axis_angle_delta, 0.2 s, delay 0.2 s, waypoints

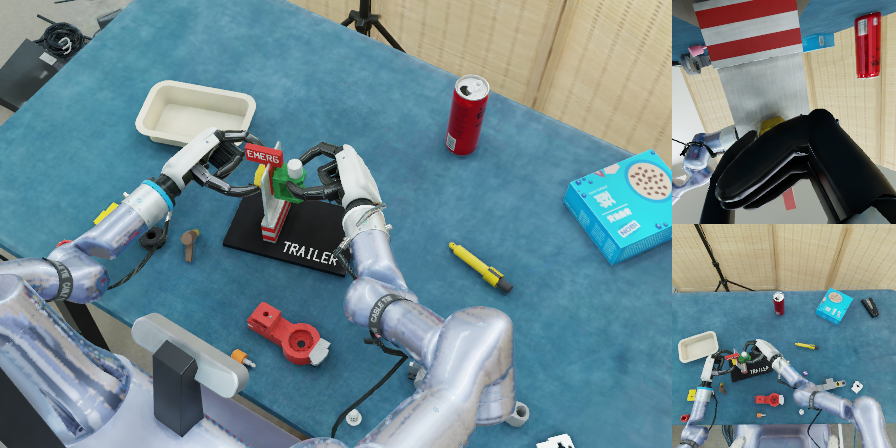R 452 153 154, -27 96 -1, 96 27 -4, 31, tips -23 93 114, -43 117 139, -31 76 72, -48 78 65, -63 79 55. L 441 213 129, 36 -93 1, 91 36 19, 48, tips 12 89 122, 31 127 142, 28 79 84, 44 75 72, 59 76 62. Camera -125 -304 1135, 46 31 -83, 55 -83 0

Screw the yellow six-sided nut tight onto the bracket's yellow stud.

right position: 0.0 0.0 -0.1; rotation: -0.12 -0.25 -0.96 0.6; gripper: 0.0; thumb: -0.1 -0.1 0.2; index: 0.0 0.0 0.0
left position: -0.7 -0.6 0.5; rotation: -0.32 0.95 -0.04 36.3; gripper: 5.6; thumb: 0.0 0.1 -0.1; index: 0.0 -0.1 0.0
